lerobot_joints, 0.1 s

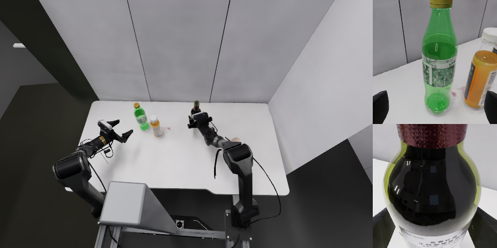R joints 24 125 -67 1 -30 -3, 519 -85 102, 86 37 -37, 39 -92 0, 67. L joints 25 101 -41 76 -61 -36, 399 299 165, 77 -56 -30, -58 -82 2, 98. Camera -103 -50 1068, 50 1 -86, 3 -100 0
{"right_j1.pos": 23.8, "right_j2.pos": 124.9, "right_j3.pos": -67.3, "right_j4.pos": 0.9, "right_j5.pos": -30.4, "right_j6.pos": -2.7, "right_grip.pos": 67, "left_j1.pos": 24.6, "left_j2.pos": 100.8, "left_j3.pos": -41.4, "left_j4.pos": 75.6, "left_j5.pos": -60.9, "left_j6.pos": -35.9, "left_grip.pos": 99}

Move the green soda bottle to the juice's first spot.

{"right_j1.pos": 23.6, "right_j2.pos": 124.5, "right_j3.pos": -67.3, "right_j4.pos": -0.5, "right_j5.pos": -29.6, "right_j6.pos": -1.6, "right_grip.pos": 100, "left_j1.pos": 24.6, "left_j2.pos": 100.8, "left_j3.pos": -41.4, "left_j4.pos": 75.6, "left_j5.pos": -60.9, "left_j6.pos": -35.9, "left_grip.pos": 100}
